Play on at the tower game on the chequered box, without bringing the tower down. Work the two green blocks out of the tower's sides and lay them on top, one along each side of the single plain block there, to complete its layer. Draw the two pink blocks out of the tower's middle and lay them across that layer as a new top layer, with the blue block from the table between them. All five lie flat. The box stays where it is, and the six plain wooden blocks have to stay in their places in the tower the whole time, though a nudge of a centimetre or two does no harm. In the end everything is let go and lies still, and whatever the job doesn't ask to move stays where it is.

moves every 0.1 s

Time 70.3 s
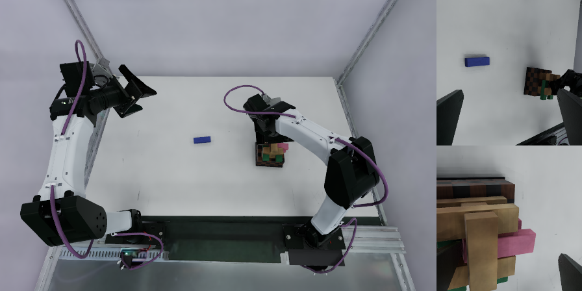C561 R562691361543580542590457489092 L445644371544552574569428510092

R490498498500496499500
R484492499504494500500
R483486500506494501500
R486479501508495502500
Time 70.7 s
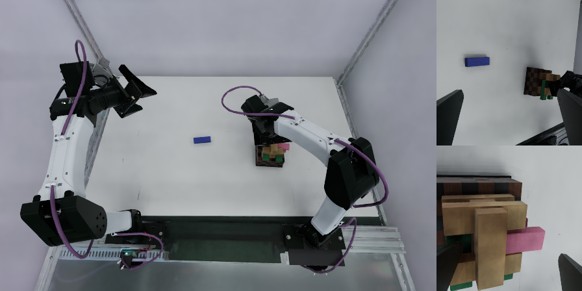C561 R559690360541580545590458492092 L445644371544552574569428510092

R490473501510496503500
R488478493512497508463
R483485485514496512463
R479493475515495516474
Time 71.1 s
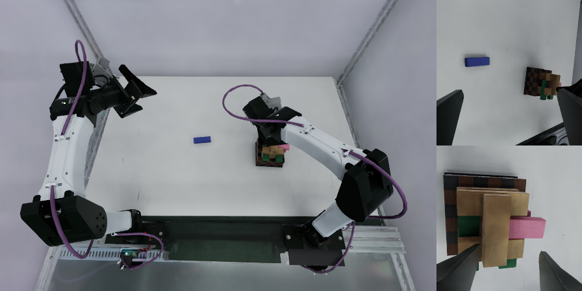C561 R556685356533577554594466491056 L445644371544552574569428510092

R474495473516495520500
R470496475517496523500
R469497478518497525500
R472506486516498522500
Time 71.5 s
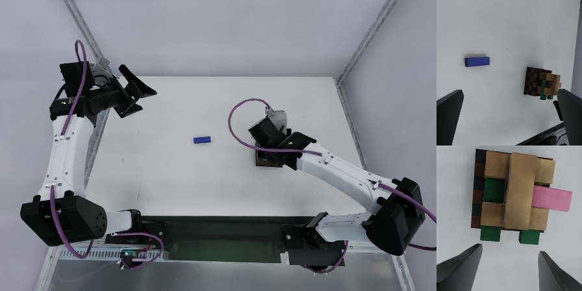C561 R551685346516573566599485493056 L445644371544552574569428510092

R477513492513498520500
R483519503509500514500
R486521509506500510500
R487515512505500507500
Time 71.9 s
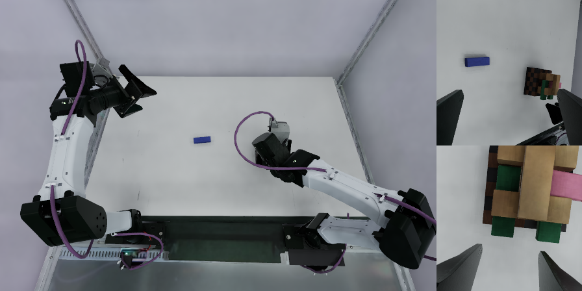C561 R549692344508570571600496493056 L445644371544552574569428510092

R489513513504500506500
R491513512502500504500
R494513511501500503500
R495509509
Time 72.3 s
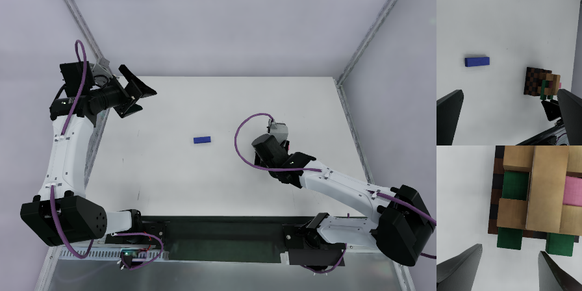C561 R548695346506569572600499493056 L445644371544552574569428510092

R495509507
R495509507
R496511507
R498512507
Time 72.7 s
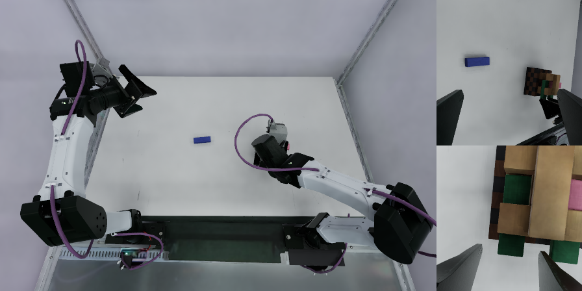C561 R547697347505568573600500493056 L445644371544552574569428510092

R497510506
R497506505
R496504505
R497503504
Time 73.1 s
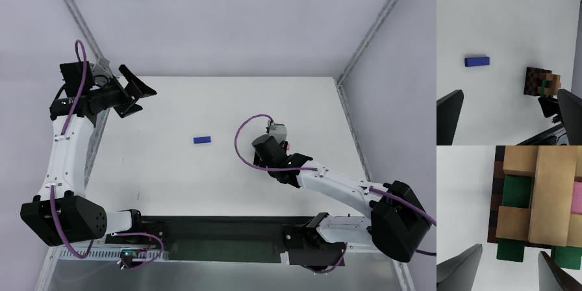C561 R547698348505568573600501493056 L445644371544552574569428510092

R497504503
R498504503
R498504502
R499502502
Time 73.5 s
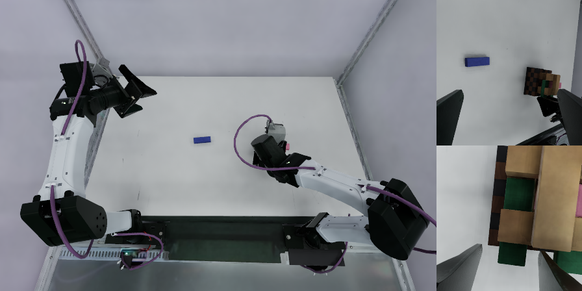C561 R547699348505568573600500493056 L445644371544552574569428510092

hold
hold
hold
hold
hold
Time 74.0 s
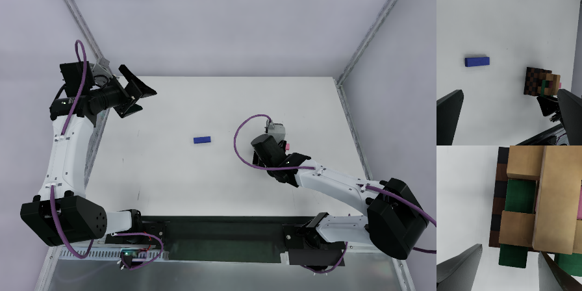C561 R547699348504568573600500494056 L445644371544552574569428510092

R500500499500500500461
R500500499500500500461
R500500500500500500472
R500500499500500500492
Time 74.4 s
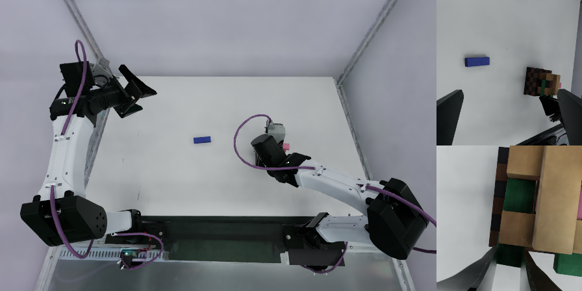C561 R547699348504568573600500494024 L445644371544552574569428510092

R500500499500500500492
R500500500500500500493
R496500497500498500490
R491500495500497500490
R486500492500494500490
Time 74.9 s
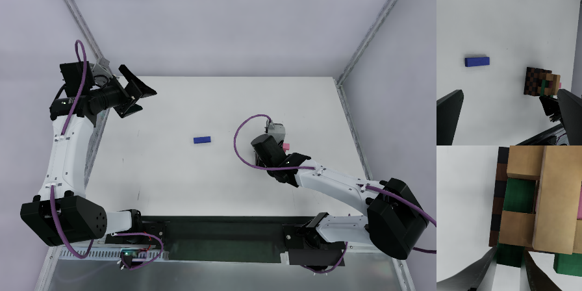C561 R546699348504568573600500494024 L445644371544552574569428510092

R482499490500493500490
R478499487500491500490
R477499486500491500490
R477499485500491500490
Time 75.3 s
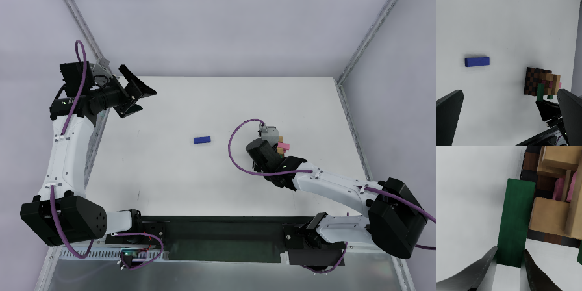C561 R540699345498568573600501503024 L445644371544552574569428510092

R478499484500491500490
R481492489500493500490
R485486493500496500490
R492473496500500500490
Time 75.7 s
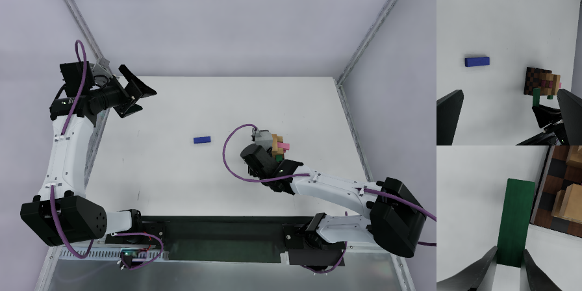C561 R536699341493569572600500510024 L445644371544552574569428510092

R495461498501503500490
R503458502501506501490
R514461505502509500490
R525473510501510499490
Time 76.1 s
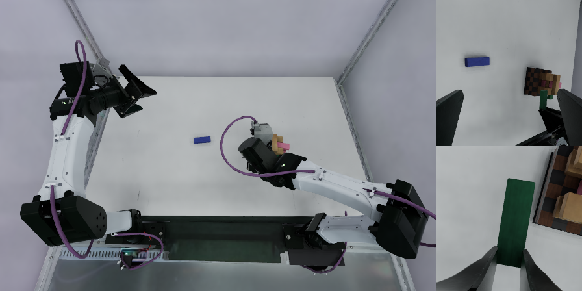C561 R535690341493569572600501508024 L445644371544552574569428510092

R530481514501510499490
R526487514502508499490
R520488512502505500490
R514489510502502500490
